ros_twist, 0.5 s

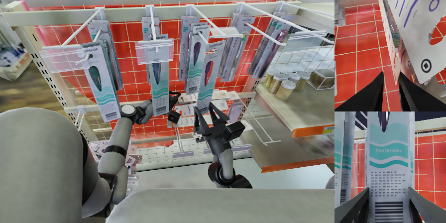R 413 -46 958, 78 36 51, 41 -91 0, 46. L 610 17 834, 60 -79 -13, 2 18 -98, 19. Base. Camera 62 60 1305, 69 0 -72, 1 -100 0

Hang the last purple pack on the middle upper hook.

right_twist: {linear: {x: 0.055, y: 0.000, z: -0.001}, angular: {x: 0.03, y: -0.02, z: -0.18}}
right_gripper: {position: 0.041}
left_twist: {linear: {x: -0.017, y: 0.019, z: -0.002}, angular: {x: 0.01, y: 0.01, z: 0.00}}
left_gripper: {position: 0.020}
cmd_vel: {linear: {x: 0.000, y: 0.000}, angular: {z: 0.000}}
